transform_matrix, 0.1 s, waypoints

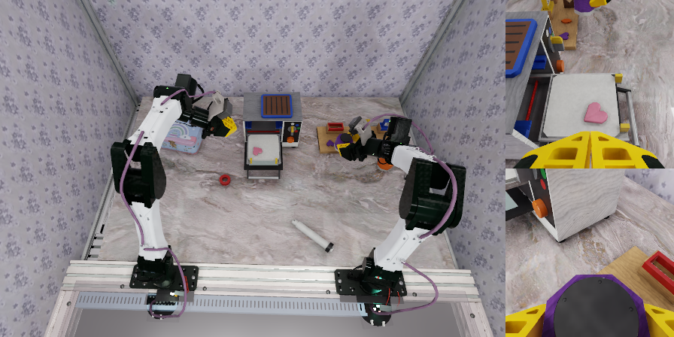R 435 -265 117, 57 67 -48, 78 -62 6, 52. L 408 110 214, 3 -87 -50, -100 -2 -2, 0. Camera -167 13 906, 53 4 -85, 3 -100 -2
right matrix: 0.253 0.783 0.569 0.435 0.408 -0.619 0.671 -0.265 0.877 0.063 -0.476 0.117; gripper: 0.052
left matrix: -0.010 -1.000 0.026 0.408 -0.500 -0.017 -0.866 0.110 0.866 -0.022 -0.500 0.214; gripper: 0.000

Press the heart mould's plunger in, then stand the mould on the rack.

right matrix: 0.291 0.775 0.560 0.435 0.386 -0.631 0.673 -0.282 0.875 0.020 -0.483 0.083; gripper: 0.040
left matrix: -0.009 -1.000 0.022 0.408 -0.502 -0.015 -0.865 0.110 0.865 -0.019 -0.502 0.214
